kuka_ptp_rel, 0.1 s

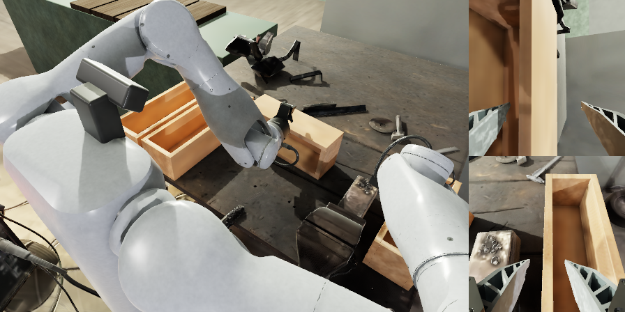R joints 23 -12 -34 -107 117 35 -32, 498 -340 129, 60 1 -80, 2 -100 0, 40. L joints -23 -99 57 -91 67 -39 -61, 578 16 134, 92 19 -34, 35 -2 94, 82. Camera -103 -355 706, 55 48 -68, 66 -76 0

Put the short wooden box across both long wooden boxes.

L: PTP_REL {A1 0.13, A2 0.06, A3 0.11, A4 0.23, A5 0.18, A6 0.03, A7 0.16}
L: GRIP(82.4)
